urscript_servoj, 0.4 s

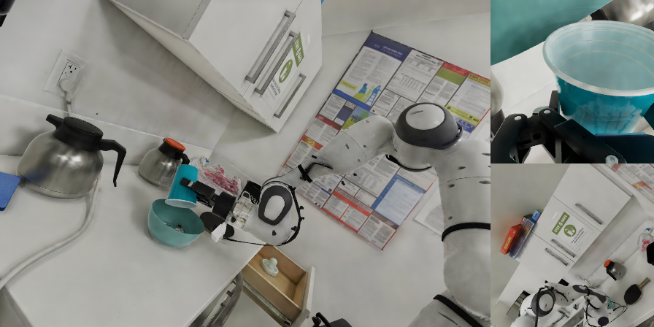R joints -11 36 21 -128 142 119 -150, 630 243 142, 74 66 -13, -53 69 50, 78. Camera 48 656 384, 70 -70 -12, -55 -64 53
servoj([-0.1992, 0.6244, 0.3726, -2.2269, 2.4787, 2.0765, -2.6214])
rq_move(29)

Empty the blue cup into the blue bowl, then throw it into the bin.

servoj([-0.2627, 0.5866, 0.4022, -2.2522, 2.5016, 2.0883, -2.4190])
rq_move(30)
